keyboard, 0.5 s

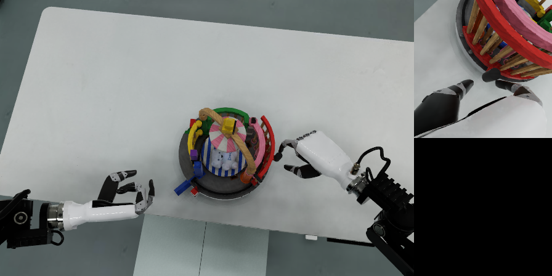R 176 741 170, -67 74 0, -35 -31 89, 31, tips -25 134 201, -32 181 214, -39 127 163, -60 130 156, -82 134 150. L -153 679 116, 38 48 79, 86 13 -49, 33, tips 28 113 189, 30 181 200, 37 127 148, 58 132 142, 80 136 135. Camera 773, -1 96 29, 100 1 0

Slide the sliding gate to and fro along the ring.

R> a3 s10 e4 z5 L> z5
